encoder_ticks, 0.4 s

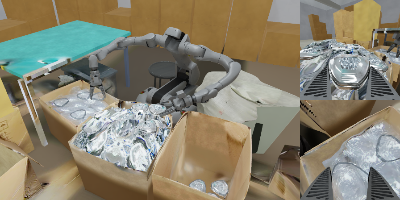R joints 16 -70 -70 -85 22 -39 65, 581 -363 455, 20 29 -94, 86 -50 3, 110. L joints 113 66 -39 -121 -61 -5 -20, 496 261 594, 79 -57 -23, -58 -81 -2, 115. Camera 1476 1079 1552, -61 -56 -56, -68 73 0
2230,1254,1251,1082,2298,1606,2792,110,3336,2804,1609,671,1357,1992,1826,115

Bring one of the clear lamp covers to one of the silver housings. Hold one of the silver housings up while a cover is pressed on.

2240,1230,1299,968,2379,1476,2744,98,3291,2846,1689,646,1388,1953,1938,74
